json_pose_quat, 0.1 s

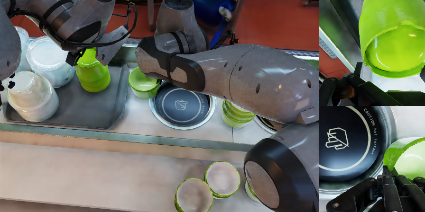R 592 18 174, 0 14 -99, -3 99 14, 5. L 628 285 246, 17 40 -90, -92 39 0, 88. Camera 57 -27 961, 48 4 -88, 8 -100 0
{"right": {"position": [0.592, 0.018, 0.174], "rotation": [0.001, 0.015, -0.998, -0.069], "gripper": 0.005}, "left": {"position": [0.628, 0.285, 0.246], "rotation": [0.185, -0.539, 0.812, 0.122], "gripper": 0.088}}

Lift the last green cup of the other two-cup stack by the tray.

{"right": {"position": [0.591, 0.019, 0.196], "rotation": [0.003, 0.015, -0.998, -0.068], "gripper": 0.000}, "left": {"position": [0.626, 0.286, 0.278], "rotation": [0.184, -0.539, 0.813, 0.125], "gripper": 0.089}}
